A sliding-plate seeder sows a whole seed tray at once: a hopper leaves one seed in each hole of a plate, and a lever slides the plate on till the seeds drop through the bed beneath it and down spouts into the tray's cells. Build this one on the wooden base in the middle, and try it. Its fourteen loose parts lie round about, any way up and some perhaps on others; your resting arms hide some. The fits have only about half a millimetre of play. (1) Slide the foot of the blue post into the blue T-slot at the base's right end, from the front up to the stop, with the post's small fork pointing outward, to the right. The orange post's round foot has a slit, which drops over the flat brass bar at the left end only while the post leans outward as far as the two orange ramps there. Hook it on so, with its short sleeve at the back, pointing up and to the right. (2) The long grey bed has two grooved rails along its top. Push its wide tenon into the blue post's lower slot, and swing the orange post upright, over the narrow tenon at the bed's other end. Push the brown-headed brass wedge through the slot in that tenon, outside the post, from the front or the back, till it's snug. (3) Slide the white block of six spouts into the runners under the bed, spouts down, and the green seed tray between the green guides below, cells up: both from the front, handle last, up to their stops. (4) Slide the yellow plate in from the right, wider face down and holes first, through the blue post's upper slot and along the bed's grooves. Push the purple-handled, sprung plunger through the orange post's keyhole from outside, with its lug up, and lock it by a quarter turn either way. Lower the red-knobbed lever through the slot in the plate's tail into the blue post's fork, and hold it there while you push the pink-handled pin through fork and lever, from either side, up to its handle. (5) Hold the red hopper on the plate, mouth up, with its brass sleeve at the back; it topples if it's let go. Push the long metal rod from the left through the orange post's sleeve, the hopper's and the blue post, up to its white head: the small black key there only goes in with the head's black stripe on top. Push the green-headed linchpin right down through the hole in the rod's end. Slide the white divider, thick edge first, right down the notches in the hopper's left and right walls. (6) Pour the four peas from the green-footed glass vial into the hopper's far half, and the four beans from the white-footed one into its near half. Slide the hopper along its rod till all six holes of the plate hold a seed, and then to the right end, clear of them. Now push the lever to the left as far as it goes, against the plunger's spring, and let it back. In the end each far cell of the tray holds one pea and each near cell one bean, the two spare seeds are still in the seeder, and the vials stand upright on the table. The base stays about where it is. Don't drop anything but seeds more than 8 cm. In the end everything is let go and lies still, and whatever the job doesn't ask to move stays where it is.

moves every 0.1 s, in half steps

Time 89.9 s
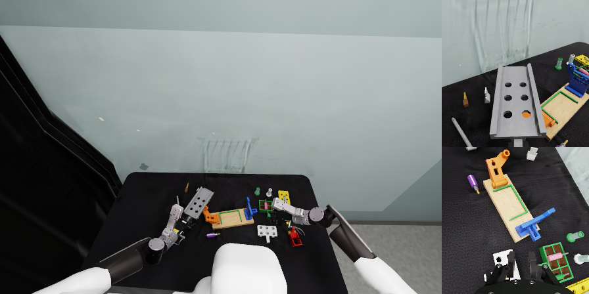C546 R564749380439570537530477593019e642698285 L467753376540551576587504451012e388685276

R476476522502468484500 L495430511511532507490
R476476522502468484500 L511432515511532507490
R474476523502470484500 L526438518511532509490
R472478521502470484500 L548452522509534511490
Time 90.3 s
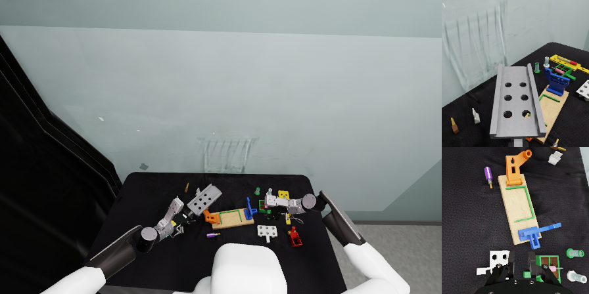C546 R560746382441577525508475597019e638700296 L470743377553550568575511434012e388682272

R472478521502468482500 L564466522509534511490
R483484516501482490500 L544478516507520505490
R483484516501484492500 L546488516505518508490
R485490513501476486500 L558494519503524514490
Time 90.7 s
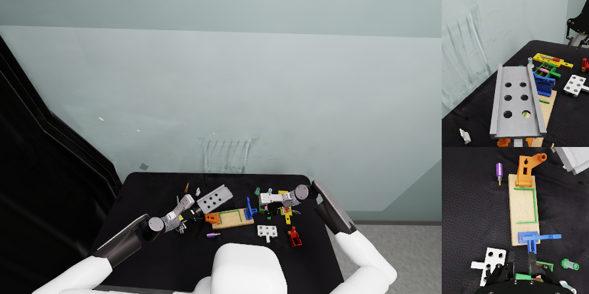C546 R555744385446583513486475596019e632698307 L481740379562553558558519421012e388687282

R481488514501480490500e478466542 L556488515503520510490
R479492516501486492500e481462536 L554488517501518510490
R482498518501488490500 L564492518499520514490
R475498514501488492500 L566488520501520512490
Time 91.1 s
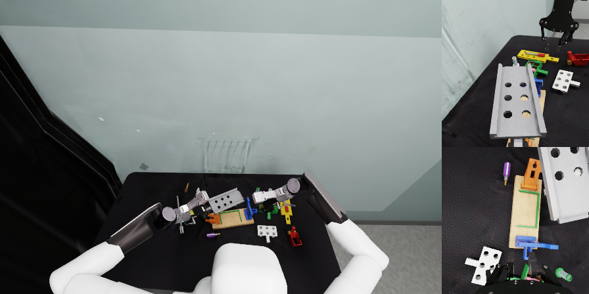C546 R550743387450586507473476593019e627694314 L493741382564559548545522413012e392693295

R481506510502494496500 L566490520501518512490e533534575
R487516507e493478511 L568496522497514514490e544534582
R488520505e497476508 L576498517495514513490
R501512506 L549494511499510508490
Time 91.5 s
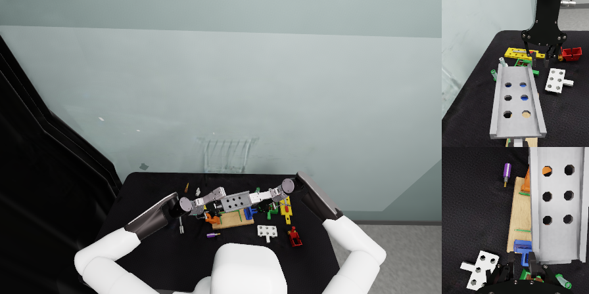C546 R547747388450586507471476593019e625691317 L505741385563567540533524409012e399698310

R500502504 L531506509501506506490
R502498504 L523520508499504506490
Re500478502 L527524506496504504490
Re500474502 L521518508498502504490
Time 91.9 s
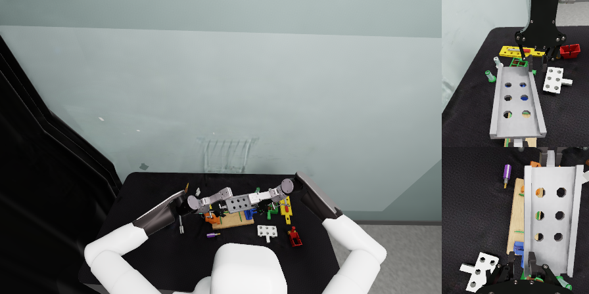C546 R546747387450586506471476593019e625690317 L510745386561570538530524408012e404699315

R507498505 L515514507
R502498504 L509510505
L502512502
L500514500
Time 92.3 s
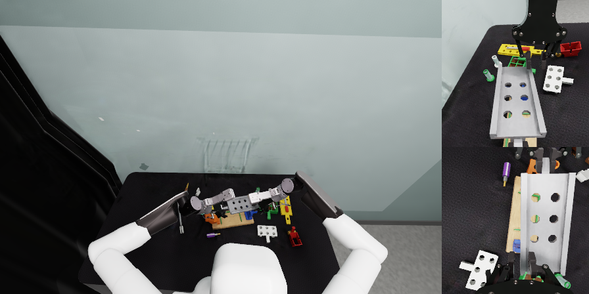C546 R547747388451587507471476593019e625688317 L512748386560570538529524407012e405700317

Re500474502 L500514502
Re500472502 L500512504
R504498502 L500510502
L500504502
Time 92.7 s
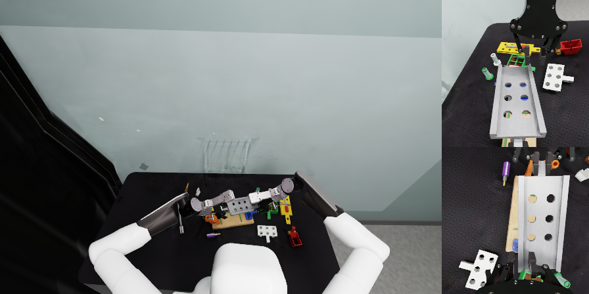C546 R547746388451587507471476593019e625685318 L512751387560570537529524407012e405701317

hold
hold
hold
hold
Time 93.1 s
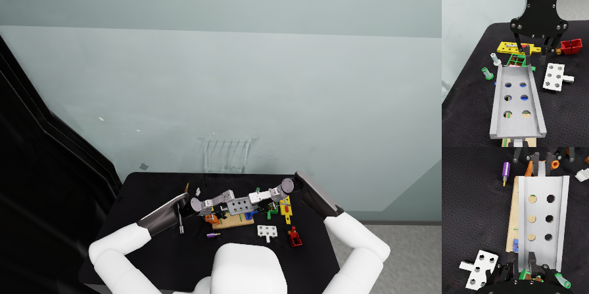C546 R547747388451587507472476593019e625685318 L512751387560570538529524407012e405701317

hold
hold
hold
R492516503
R484530503
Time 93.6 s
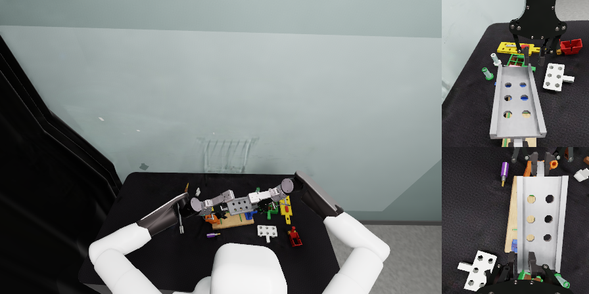C546 R546748389450586508472475593019e625685318 L512751387560570538529524408012e405701317

R482534502
R484530500
R488524501
R490522499
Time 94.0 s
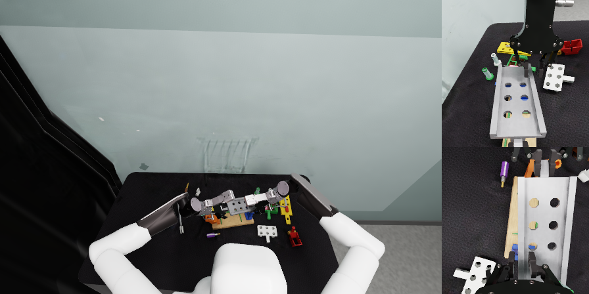C546 R544753389450586507472476593019e623687320 L512751387560570538529524408012e405701317

R490518501e493494507
R492514499e493490507
R494510501
R492510503
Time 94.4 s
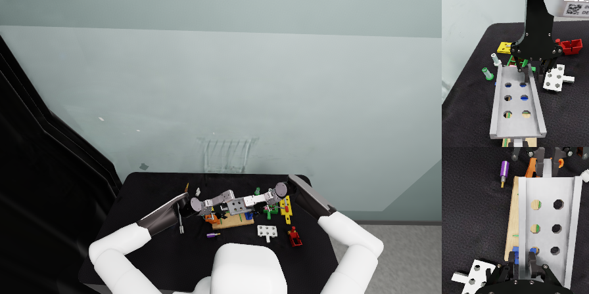C546 R542755389450587507472476593019e622686321 L512751387560570538529524408012e405701317

R492512501
R496510498500498500481
R498506498500498500481
R498504500500500500491
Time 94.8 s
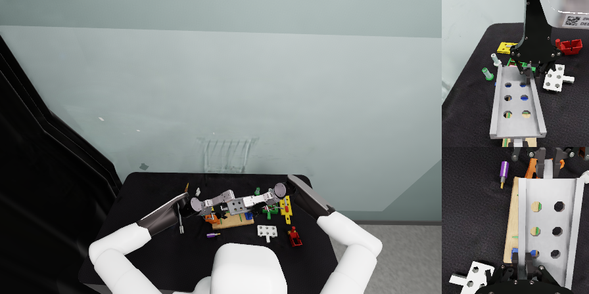C546 R541756389450586507471476593009e622687321 L512751387560570538529524408012e405701317

R498504500500500500492
R498504498500500500492
R500502498498500500492
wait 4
L500500498498500500515
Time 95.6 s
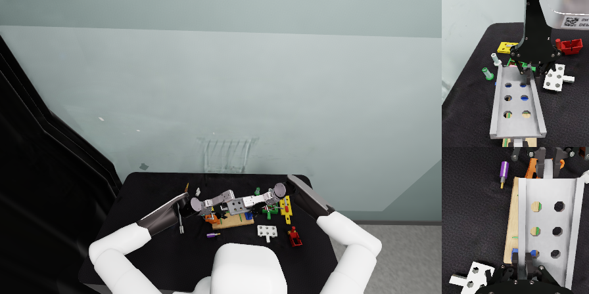C546 R541757389450586507471476593009e622687321 L512751387560570538529524408012e405701317

L500500498498500500515
L500500500500500500513
R498498504 L500504498
R498498504
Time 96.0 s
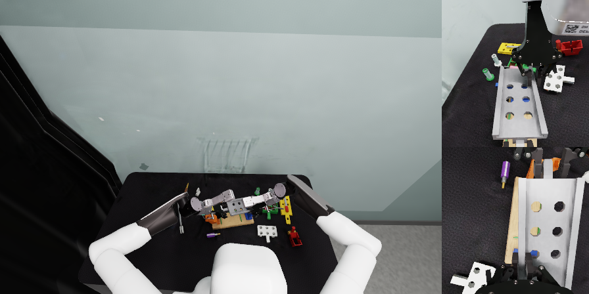C546 R541757389450586506471477593009e622687321 L512750387561570538529524408026e405701317

L500504498
hold
L485486489
L468468481
L458452480
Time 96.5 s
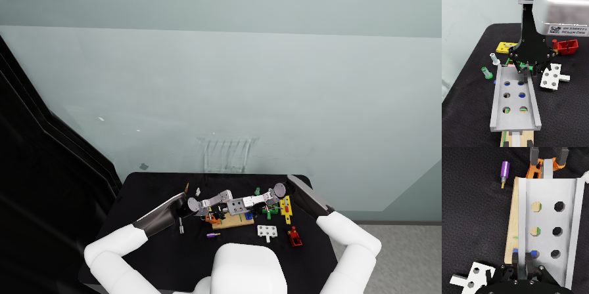C546 R541757389450586506471476593009e622687321 L509748385561571537529523407026e403700315

L458450482
L475468490
L490486499
L498496498
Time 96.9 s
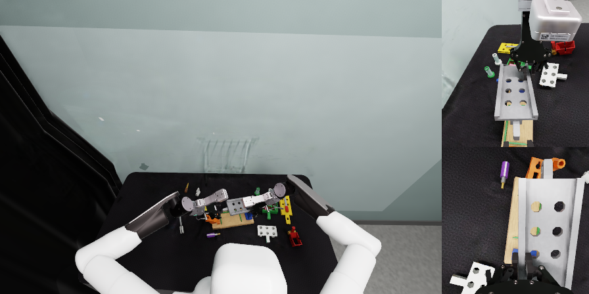C546 R541757389450586507471476593009e622687321 L504742382560570537529524407026e399697310

L498496500
hold
hold
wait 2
L510484483500500496500
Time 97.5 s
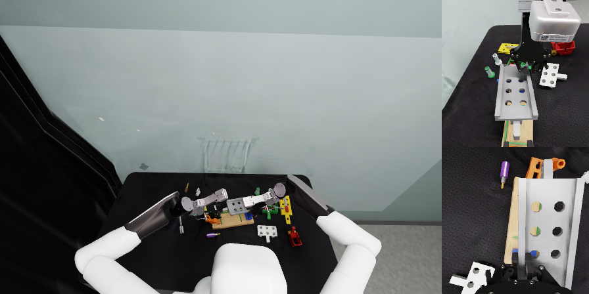C546 R541757389450586507471476593009e622687321 L505741382561570537530524407026e399697310

L521468464499502492500
L531476447501504488500
L537494440499502488500
L540504432497502488500
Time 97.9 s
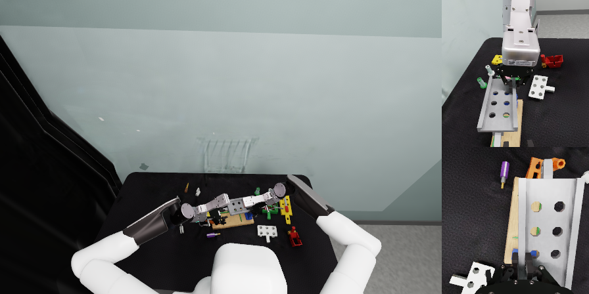C546 R541757389450586507471476593009e622687321 L511737372567565537530521407026e397697307

L533528445499504488500
L524554458499504486500
L517572462495502488500
L511576471495504488500
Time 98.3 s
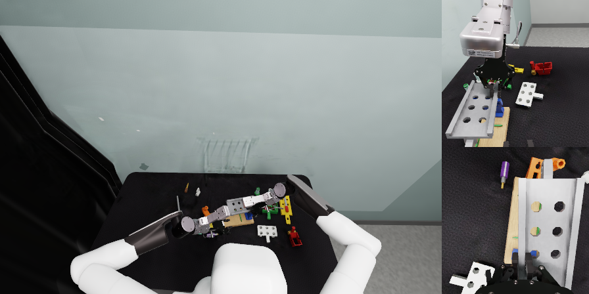C546 R541757389450586507471476593009e622687321 L516746364574558535530518406026e396701303

L508578479495504488500
L503584486493502491500
L503556490495500494500
L503548490497500494500
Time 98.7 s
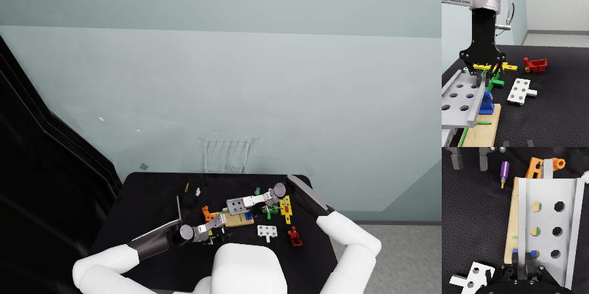C546 R541757389450586507471476593009e622687321 L517758362578554533530515406026e397704302

L505544491499502492500
L503550490495502494500
L505540491497502494500
L505532491
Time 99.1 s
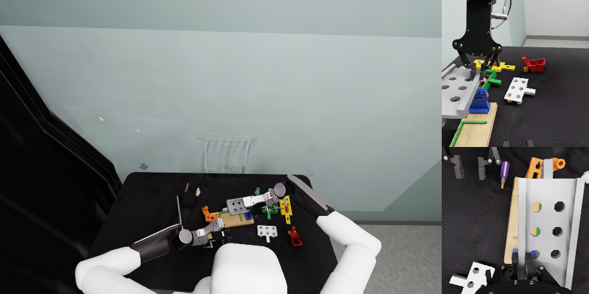C546 R541757389450586507471476593009e622687321 L517765361580551532529513405026e397707302

L503522492
L504516496498500498500
L504516496498500496500
L504520496
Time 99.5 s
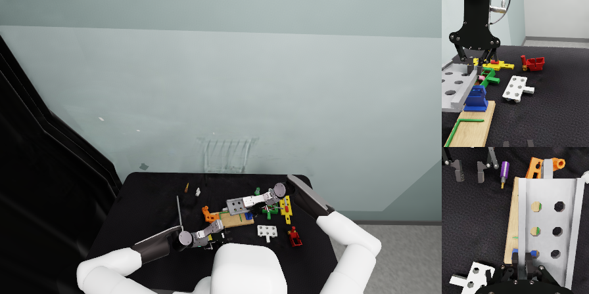C546 R541757389450586507471476593009e622687321 L517768361581550531530512405026e398709302

L503520494500502496500
L503518494
L503520494
L504512496
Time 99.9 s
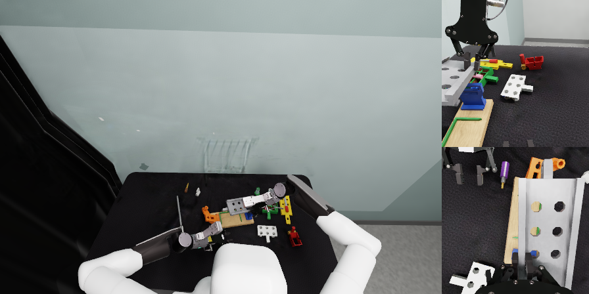C546 R541757389450586507471476593009e622687321 L518771360582549531529511405026e398710302

L504506496
L502502498
L502502498
L502502498e501510494
L502502498e501510494
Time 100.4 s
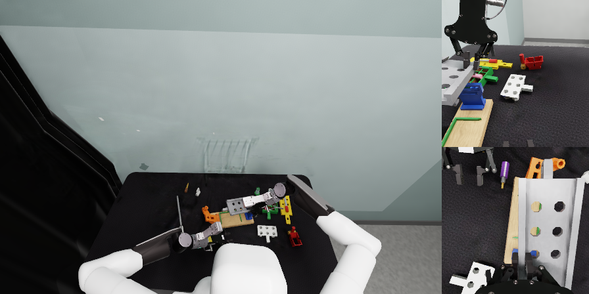C546 R541757389450586507471476593009e622687321 L518771360582548531529511405026e399710302

L502502498
hold
hold
hold
R486484499497502492492
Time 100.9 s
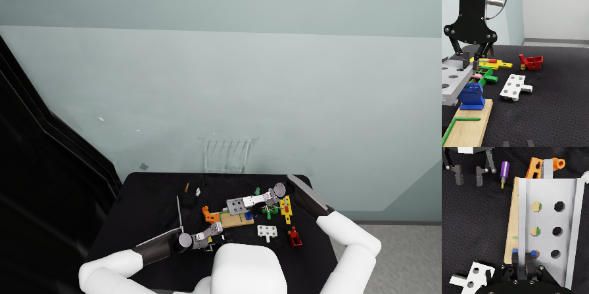C546 R541757389451587506472477593009e620686322 L518771360582548531529511405026e399711301

R472468501493506487492
R446478503490508483492
R432500506490510479492
R438512502490506481492
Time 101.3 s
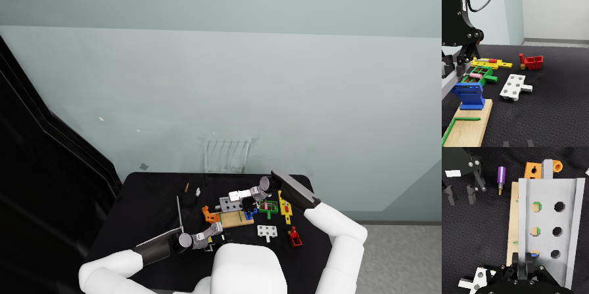C546 R531754390462593503475487596009e611683329 L518772360582548531529511405026e399711301

R460534500490506483492
R480560502488510481492
R484570498488508481492e436502528
R490564497491506485492e450502521
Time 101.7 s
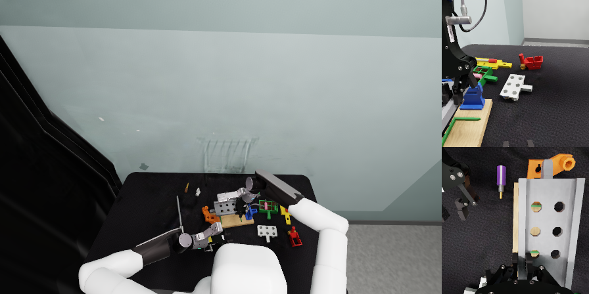C546 R526763390472596498479496598009e600683335 L518772360582548531529511405026e399711301

R502548502495504488492
R504540502497504492492
R504534498497504494492
R504528498
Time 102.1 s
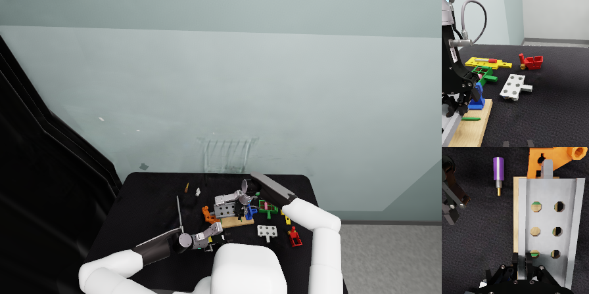C546 R526771391478597497482499598009e594685337 L518772360582548531529511405026e399711301

R506522499
R506522499e494498503
R506520497e494496503
R508512499
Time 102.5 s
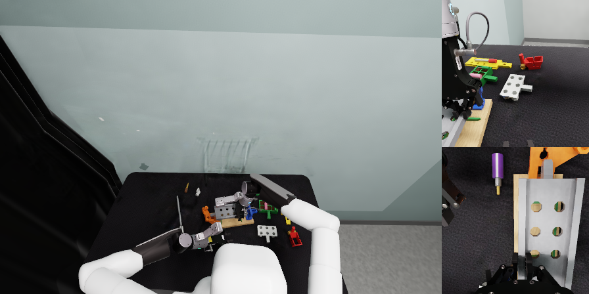C546 R526774390478597497482499598009e594685337 L518772360582548531529511405026e399711301

R506510501
R504514502
R504514498
R504510496
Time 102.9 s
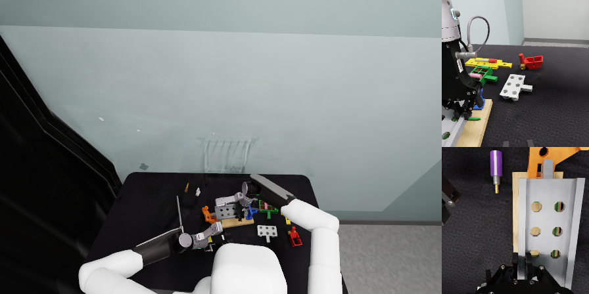C546 R527776391478598497482499598009e593686337 L518772360582548531529511405026e399711301

R502504498
R502504498
R502504498
R502504498
hold
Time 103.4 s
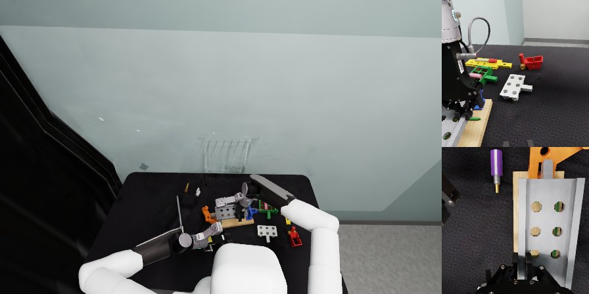C546 R527776391478598497482499598009e593686337 L518772360582548531529511405026e399711301

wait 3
R508502501500500498492
R514502503500500496492
R516502504499500494492
R511500505
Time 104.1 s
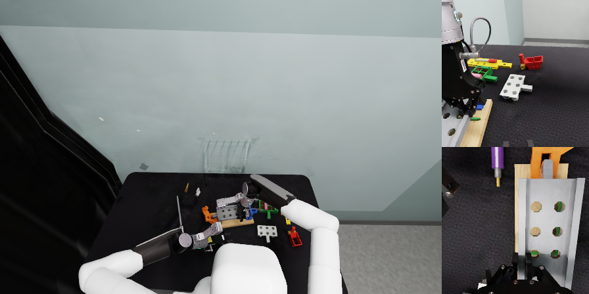C546 R529777391481598496482501598009e593686337 L518772360582548531529511405026e399711301

R509498505
R515498507
R515498507
R515498507e502486500
